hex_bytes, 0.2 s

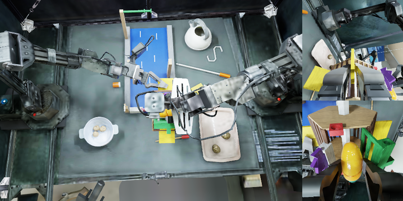R 45 687 192, -40 91 11, 2 13 -99, 31. L 39 751 302, 96 8 -26, 1 -96 -28, 6. Camera 970, -1 95 32, 100 1 0

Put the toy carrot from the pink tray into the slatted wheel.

7FE8037F57FA7FA7FD546800800800800800800FFF
